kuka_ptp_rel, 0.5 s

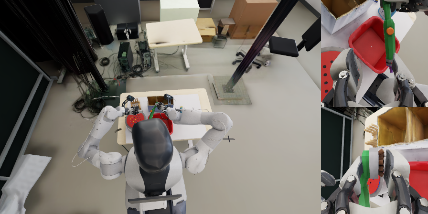R joints 44 -53 -54 -124 89 7 -24, 481 -47 260, 72 53 -45, 7 -70 -72, 33. L joints 56 -43 -67 -116 -7 8 -67, 417 96 290, 29 -79 -54, -63 -59 51, 54. Camera -118 -34 1294, 48 -3 -87, -7 -100 0

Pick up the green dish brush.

R: PTP_REL {A1 -7.12, A2 -2.74, A3 10.31, A4 6.25, A5 12.24, A6 2.48, A7 -7.26}
R: GRIP(0.0)
L: PTP_REL {A1 -0.04, A2 0.02, A3 0.10, A4 0.00, A5 0.00, A6 0.00, A7 0.01}
